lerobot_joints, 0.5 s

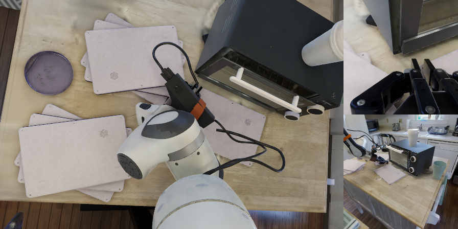R joints 35 33 -29 -129 -107 144 -17, 586 -66 32, 58 -63 -52, -74 -67 -1, 14. Camera 454 202 735, 7 -26 -96, -3 -97 26
{"j1.pos": 34.9, "j2.pos": 33.3, "j3.pos": -28.8, "j4.pos": -128.9, "j5.pos": -106.9, "j6.pos": 144.0, "j7.pos": -17.0, "grip.pos": 16}

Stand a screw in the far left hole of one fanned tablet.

{"j1.pos": 30.1, "j2.pos": 22.3, "j3.pos": -29.1, "j4.pos": -133.5, "j5.pos": -92.9, "j6.pos": 156.3, "j7.pos": -38.6, "grip.pos": 16}
